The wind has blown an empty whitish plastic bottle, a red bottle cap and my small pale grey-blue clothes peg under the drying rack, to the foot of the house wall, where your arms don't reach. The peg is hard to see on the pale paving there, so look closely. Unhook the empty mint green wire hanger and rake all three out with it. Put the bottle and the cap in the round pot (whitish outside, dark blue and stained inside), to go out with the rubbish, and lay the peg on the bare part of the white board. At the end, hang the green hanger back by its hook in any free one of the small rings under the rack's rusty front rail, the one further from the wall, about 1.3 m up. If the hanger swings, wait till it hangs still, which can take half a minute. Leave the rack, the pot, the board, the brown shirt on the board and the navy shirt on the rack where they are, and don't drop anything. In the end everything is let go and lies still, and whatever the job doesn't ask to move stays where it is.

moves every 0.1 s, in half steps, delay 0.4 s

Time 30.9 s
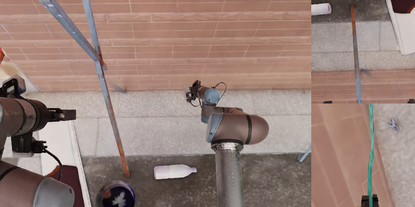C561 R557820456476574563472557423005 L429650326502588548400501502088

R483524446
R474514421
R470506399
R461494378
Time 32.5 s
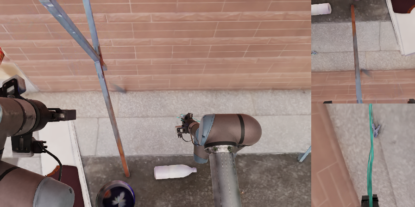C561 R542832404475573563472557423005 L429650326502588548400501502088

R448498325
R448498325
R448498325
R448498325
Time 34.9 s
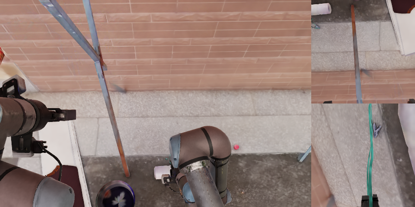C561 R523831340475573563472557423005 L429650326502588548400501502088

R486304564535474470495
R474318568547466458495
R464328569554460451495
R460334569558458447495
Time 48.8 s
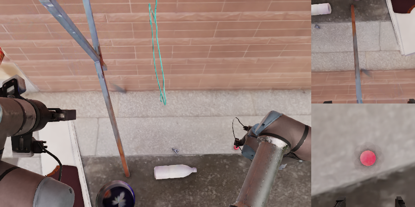C561 R643873373500600500595500468060 L429650326502588548400501502088

R513628557
R509616539
R505598524
R501582512
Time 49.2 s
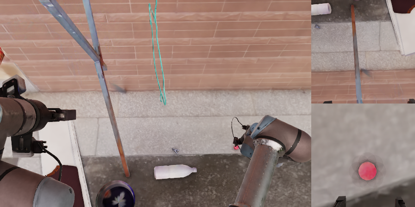C561 R645884379500600500595500468060 L429650326502588548400501502088

R499556506500500500485
R498536504500500500485
R498518502500500500460
R498508502500498500460
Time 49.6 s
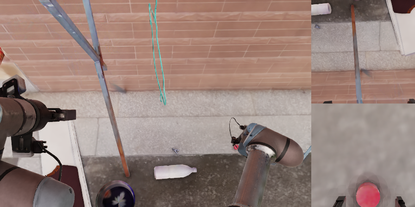C561 R647898385500600500595500468060 L429650326502588548400501502088

R498502502500498500460
R498498502500498500460
R498498502500498500467
R498498500500500500468
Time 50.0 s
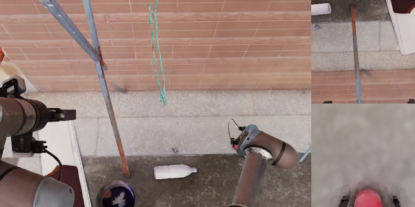C561 R647904385500600500595500468048 L429650326502588548400501502088

R498498500500500500468
hold
hold
hold
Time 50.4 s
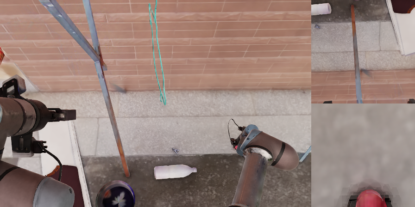C561 R647904385500600500595500469033 L429650326502588548400501502088

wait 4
R500474502
R500452500
R470428488500496500490
R441410475500494500490
R398398458500490500490
R364390444500486500490
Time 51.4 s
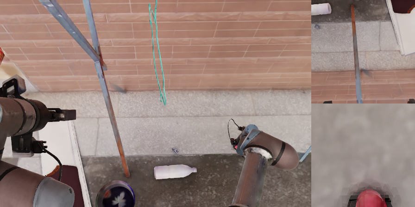C561 R647903385500600500595500469033 L429650326502588548400501502088

R343384435500484500490
R328380426500482500490
R323378423500482500490
R319378421500482500490
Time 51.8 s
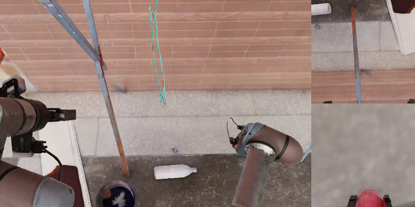C561 R640893383500600500596500471033 L429650326502588548400501502088

R317382420502482500490
R313386420502482500490
R309398419500480500490
R305408417500480500490
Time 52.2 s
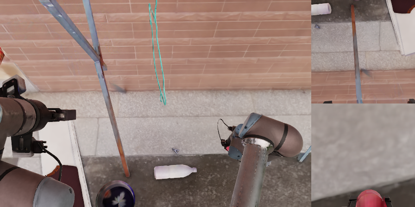C561 R621879375500600500597500478033 L429650326502588548400501502088

R300424414500480500490
R298436412500480500490
R294454410500480500490
R291468409500478500490
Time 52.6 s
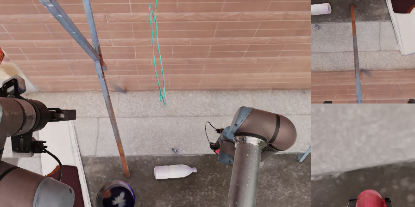C561 R598865365500600500599500485033 L429650326502588548400501502088

R289482409500478500490
R289492409500478500490
R287498409500478500490
R287502409500478500490
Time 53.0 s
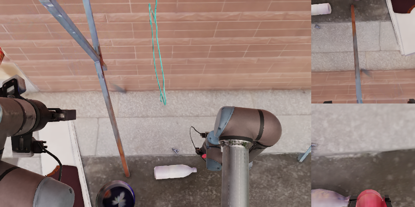C561 R574857355500600500600500493033 L429650326502588548400501502088

R287504407500478500490
R287506407500478500490
R287508407500478500490
R287508407500478500490
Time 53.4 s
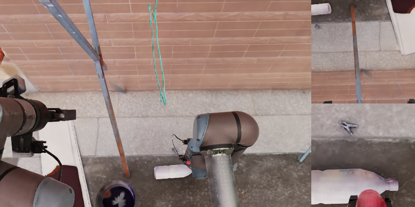C561 R551855346500600500600500501033 L429650326502588548400501502088

R287508407500478500490
R287510405500478500490
R287510405500478498490
R287510405500478498490
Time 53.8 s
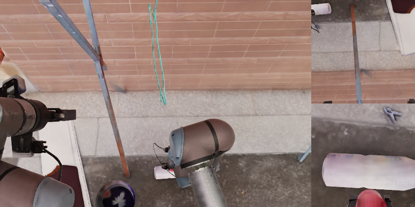C561 R522856334500600500599500512033 L429650326502588548400501502088

R287510405500478498490
R289510405500480500490
R289510405500480500490
R289510405500480500490
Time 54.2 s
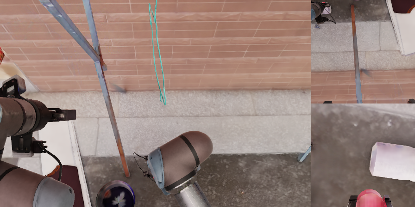C561 R496856323500600500598500521033 L429650326502588548400501502088

R295510406500480500490
R300508410500480500490
R332508424500482500490
R361508436500484500490
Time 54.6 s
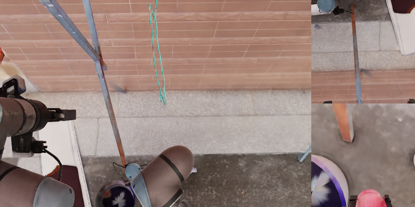C561 R471857312500600500596500529033 L429650326502588548400501502088

R408506455500490498490
R444506473500494498490
R472506483
R489506491
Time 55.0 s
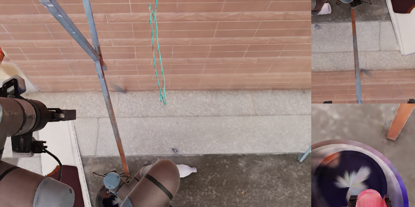C561 R447858302500600500593500537033 L429650326502588548400501502088

R495506495
R500506498
R502504498
hold
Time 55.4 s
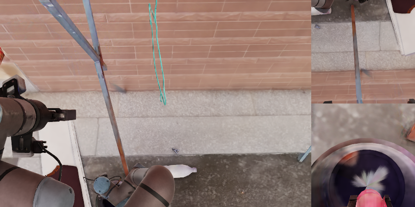C561 R438858298500600500592500540033 L429650326502588548400501502088

hold
hold
hold
hold
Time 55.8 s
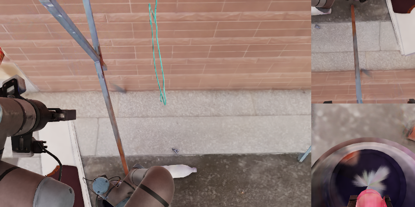C561 R437858298500600500592500540033 L429650326502588548400501502088

R500522502
R500544502
R498582502
R497614504
R497640504
R497656504
R498662504
R498662504
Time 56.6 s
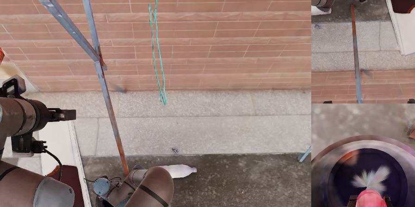C561 R438863298501600500592499540033 L429650326502588548400501502088

R500640502
R500620502
R500596502
R500578502
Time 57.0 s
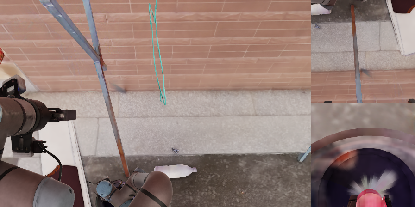C561 R437881298501600500592499540033 L429650326502588548400501502088

R500554502
R500534502
R498520502500500502523
R498510502500500502523
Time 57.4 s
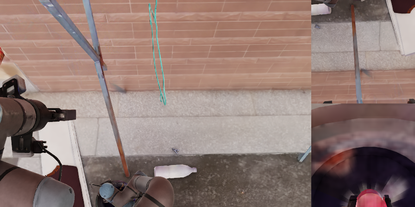C561 R437896298501600500592499540033 L429650326502588548400501502088

R498504502500500500523
R498500502500500500523
R498496502500500500520
hold
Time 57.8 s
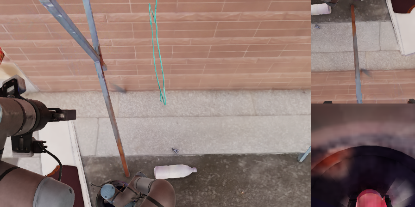C561 R438902298500600500592499540033 L429650326502588548400501502088

hold
hold
R500496500
R498496500
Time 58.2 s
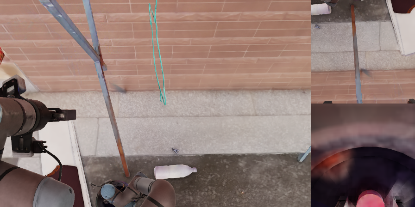C561 R437903298500600500592500540056 L429650326502588548400501502088

R498498500
hold
hold
hold
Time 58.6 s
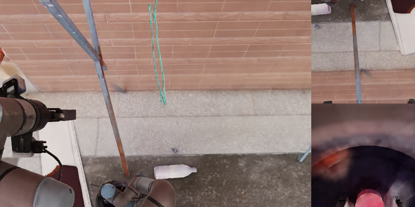C561 R438902298500600500592500540055 L429650326502588548400501502088

hold
R500474500
R500448500
R500398500
R500356500
R500320500
R502296498
R517288504500506500500
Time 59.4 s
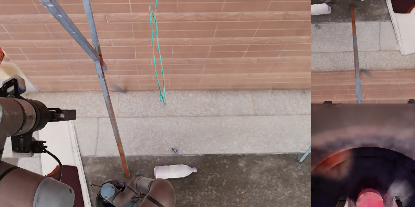C561 R437900298500600500592500540055 L429650326502588548400501502088

R533284508500514500500
R580330527500534500500
R622374542500554500500
R656424556500570500500
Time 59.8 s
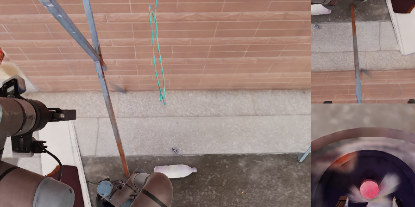C561 R437880299500600500592500540055 L429650326502588548400501502088

R679458563500582500500
R690478568500586500505
R694488569500590500505
R696494571500590500507
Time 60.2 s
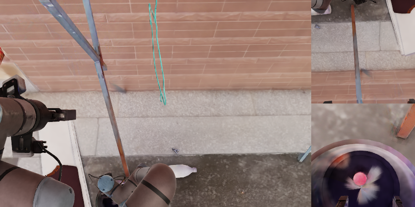C561 R445859301500600500596500529055 L429650326502588548400501502088

R698496571500592500507
R698496571500592500505
R698498571500592500500
R698498571500592500500
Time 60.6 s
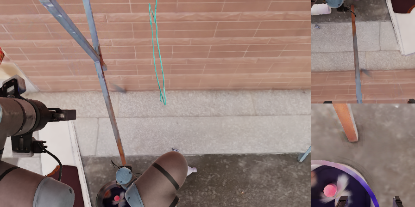C561 R463855308500600500600500499055 L429650326502588548400501502088

R698498571500590500500
R698498569500590500500
R698498569500590500500
R698498569500592500500
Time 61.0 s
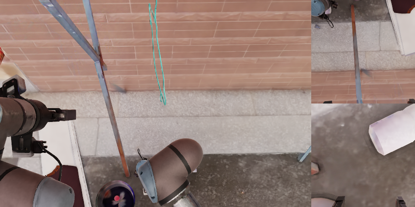C561 R490855318500600500590500457062 L429650326502588548400501502088

R698498569500592500500
R698498569498592500506
R700500568498592500506
R685514562498584500507
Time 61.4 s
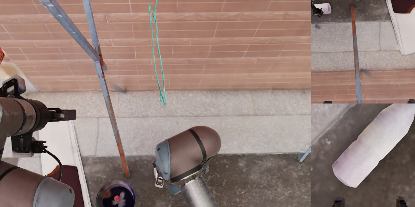C561 R513854327500600500568500427063 L429650326502588548400501502088

R670528556500578500507
R623550537500556500500
R581566520500536500500
R546558511500520500500
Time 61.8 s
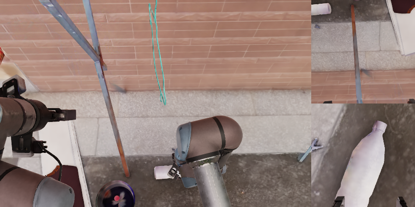C561 R537854336500600500536500407065 L429650326502588548400501502088

R523542503498510500500
R512526501
R506514497
R503508496
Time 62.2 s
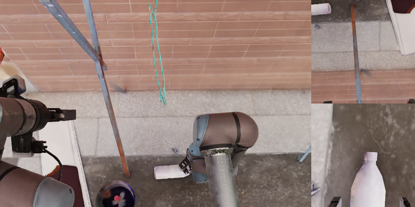C561 R553858342500600500511500401070 L429650326502588548400501502088

R502506496
R502504496
hold
hold
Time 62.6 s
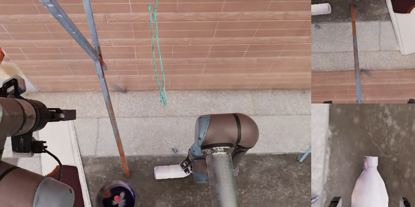C561 R555862343500600500508500400070 L429650326502588548400501502088

hold
hold
hold
R510522501
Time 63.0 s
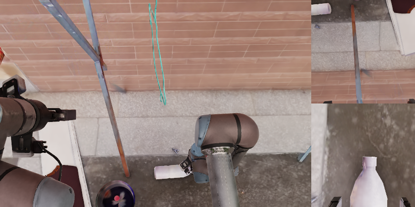C561 R555863342500600500508500400070 L429650326502588548400501502088

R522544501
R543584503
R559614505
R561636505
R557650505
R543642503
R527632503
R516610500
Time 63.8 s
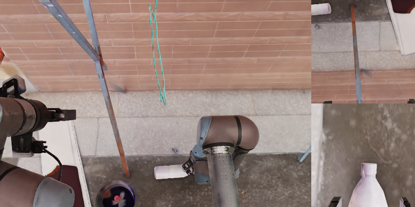C561 R560871342500600499507499400070 L429650326502588548400501502088

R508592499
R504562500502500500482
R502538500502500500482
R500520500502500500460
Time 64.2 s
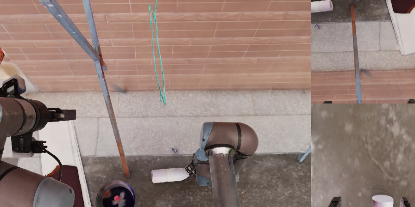C561 R565888343500600500507500400070 L429650326502588548400501502088

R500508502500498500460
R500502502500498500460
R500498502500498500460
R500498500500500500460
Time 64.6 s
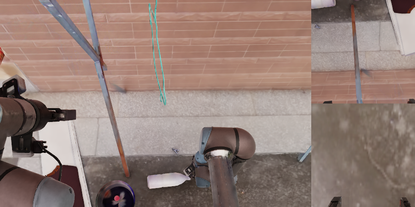C561 R566897342500600500507500400064 L429650326502588548400501502088

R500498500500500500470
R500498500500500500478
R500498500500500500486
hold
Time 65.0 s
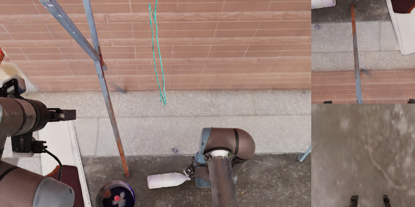C561 R566898342500600500508500400026 L429650326502588548400501502088

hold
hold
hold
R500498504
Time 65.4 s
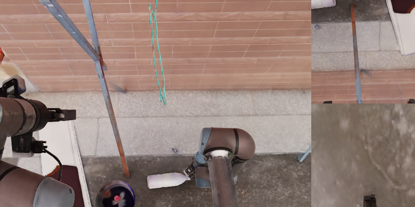C561 R566898342500600500508500400000 L429650326502588548400501502088

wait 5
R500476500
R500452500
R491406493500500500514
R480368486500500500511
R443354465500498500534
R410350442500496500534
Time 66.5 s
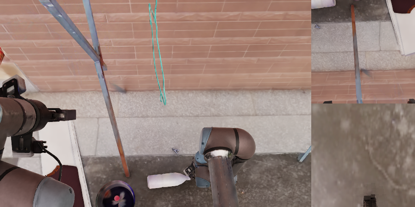C561 R566897343500600500508500400000 L429650326502588548400501502088

R386364425500496500540
R371376417500496500540
R384400423500496500540
R401420435500496500535
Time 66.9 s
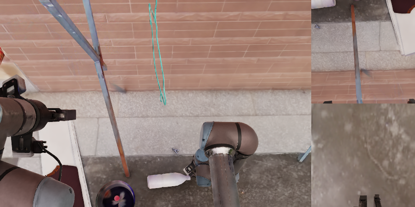C561 R563883341500600500508500400011 L429650326502588548400501502088

R432446454500498500525
R458468471500498500519
R476482483500498500509
R489492491
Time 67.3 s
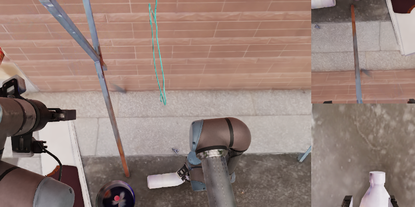C561 R549868333500600500510500400048 L429650326502588548400501502087

R493496495
R496498497
hold
hold
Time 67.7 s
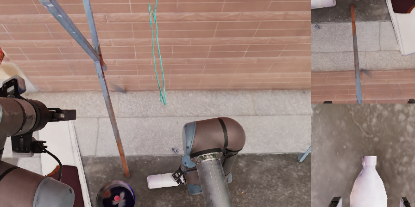C561 R543863328500600500511500401070 L429650326502588548400501502087

hold
hold
hold
R514522502
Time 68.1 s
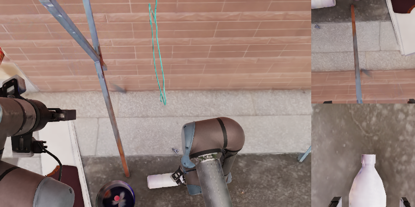C561 R542863328500600500511500401070 L429650326502588548400501502087

R527544505
R551584508
R570616510
R572638509
R567652508
R549644504
R532636500
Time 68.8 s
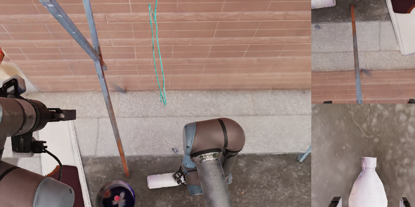C561 R545867329500600500511500401070 L429650326502588548400501502087

R520614498
R512596497
R505566495500500498483
R503542496500500500483
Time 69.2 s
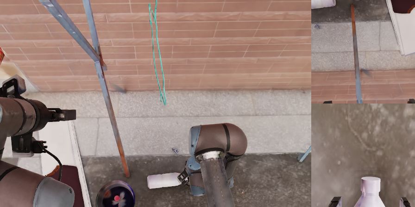C561 R553884330500600500511500401070 L429650326502588548400501502087

R503524496500500500460
R502512496500500500460
R502506498500500500460
R502502498500500500460
